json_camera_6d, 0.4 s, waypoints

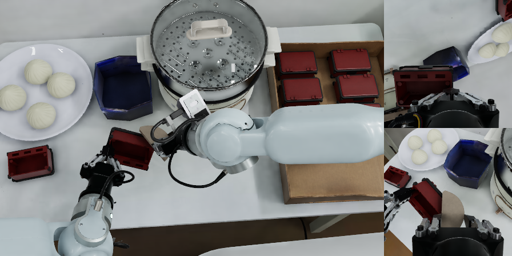R -69 29 963, -45 6 89, 77 -48 42, 45. L -191 35 977, -1 -62 78, -94 -26 -22, 3. Camera 1094, 0 -39 -92
{"right": {"position": [-0.069, 0.029, 0.963], "rotation": [-0.450, -0.877, -0.171, 0.773, -0.478, 0.417], "gripper": 0.045}, "left": {"position": [-0.191, 0.035, 0.977], "rotation": [-0.341, 0.738, 0.582, -0.940, -0.264, -0.216], "gripper": 0.003}}

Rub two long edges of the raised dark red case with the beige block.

{"right": {"position": [-0.072, 0.034, 0.968], "rotation": [-0.450, -0.876, -0.172, 0.773, -0.479, 0.416], "gripper": 0.000}, "left": {"position": [-0.191, 0.035, 0.977], "rotation": [-0.340, 0.738, 0.582, -0.940, -0.264, -0.214], "gripper": 0.000}}
